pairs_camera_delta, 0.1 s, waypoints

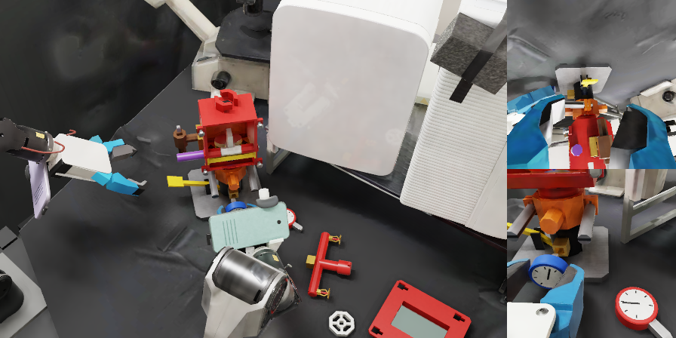R -37 93 1309, -23 -49 84, 97 -18 16, 46. L -238 3 1250, 61 20 76, -34 -80 49, 62. Camera 1119, 0 -63 -78

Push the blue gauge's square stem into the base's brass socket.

R: position x=+1 y=+0 z=-1 rotation rx=+0.4 ry=+0.2 rz=+0.2 grip=-45 | L: position x=+1 y=-35 z=-5 rotation rx=+20.3 ry=+2.3 rz=+9.6 grip=+1
